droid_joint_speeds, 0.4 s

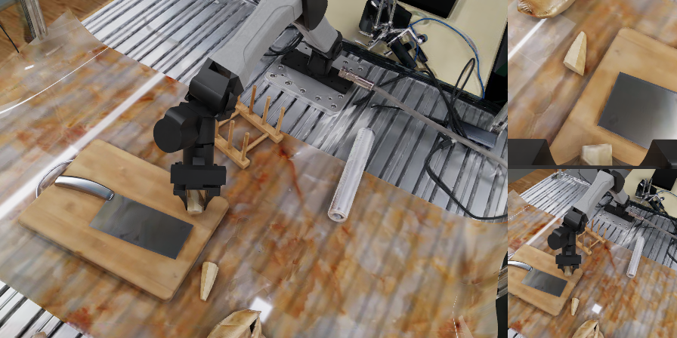R joints -6 135 109 -35 -22 -35, 537 -21 30, 48 32 -82, 56 -83 0, 30. Camera 935 235 800, -56 -21 -80, -50 85 13

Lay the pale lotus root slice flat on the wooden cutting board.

[0.00, 0.00, -0.01, 0.01, 0.00, 0.00, 0.69]
